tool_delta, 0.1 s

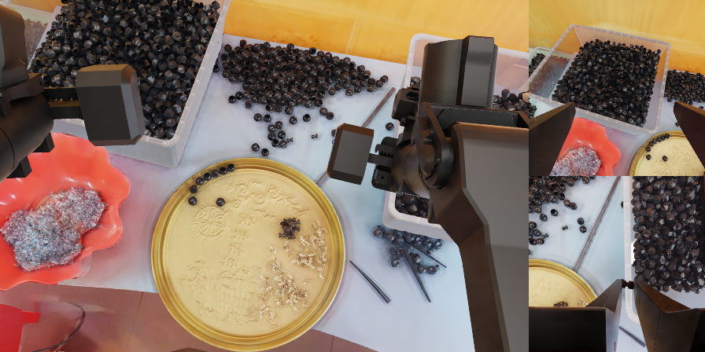R 172 490 187, 10 93 35, 97 -1 -25, 8. L -197 341 218, -4 65 76, 100 1 5, 86. Camera 657, 0 94 34, 100 0 0

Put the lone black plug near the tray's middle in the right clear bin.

R504516492498501504492 L500500500
